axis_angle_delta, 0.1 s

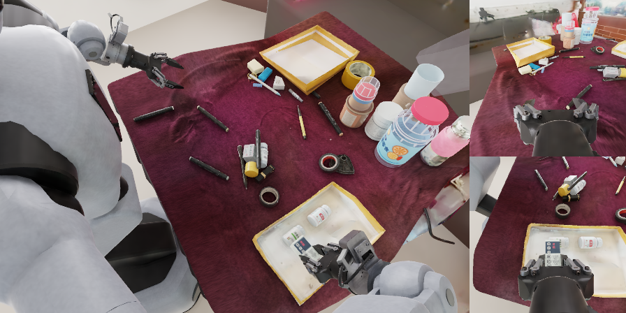R 426 -329 77, -12 49 -86, 96 26 1, 33. L 306 324 108, 79 -23 -57, -28 -96 -2, 90. Camera 204 -408 801, 19 47 -86, 93 -37 0

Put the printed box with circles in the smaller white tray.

right position: 0.5 -1.3 -3.7; rotation: -0.18 0.11 -0.98 0.6; gripper: 3.1
